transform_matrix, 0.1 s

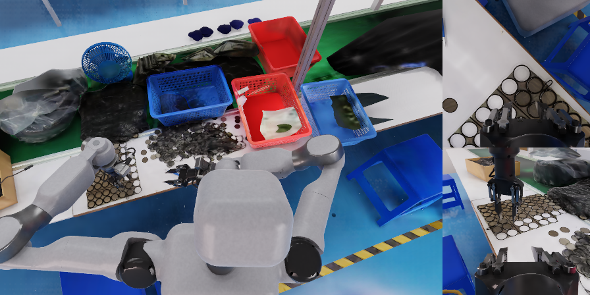R 355 236 79, 10 88 -47, 99 -11 0, 39. L 345 416 30, 0 -1 -100, -88 47 0, 40. Camera -81 3 1131, 49 0 -87, 1 -100 1
right matrix: 0.051 0.994 0.097 0.355 0.470 -0.110 0.876 0.236 0.881 0.001 -0.473 0.079; gripper: 0.039
left matrix: -0.469 -0.883 -0.003 0.345 -0.883 0.469 -0.006 0.416 0.006 -0.001 -1.000 0.030; gripper: 0.040

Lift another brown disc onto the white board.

right matrix: 0.052 0.994 0.097 0.354 0.470 -0.110 0.876 0.236 0.881 0.000 -0.473 0.079; gripper: 0.040
left matrix: -0.471 -0.882 -0.002 0.346 -0.882 0.471 -0.008 0.413 0.008 -0.002 -1.000 0.025
